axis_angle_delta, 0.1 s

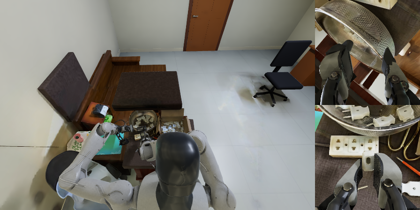R 429 166 95, 78 19 -59, 23 -97 0, 15. L 483 288 112, 40 -57 -71, 6 79 -61, 37. Camera -107 54 1078, 66 1 -75, -1 -100 -2

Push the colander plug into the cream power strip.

right position: 0.6 0.1 0.0; rotation: -0.28 -0.77 0.58 0.1; gripper: 0.0
left position: 0.0 0.0 0.0; gripper: 3.7
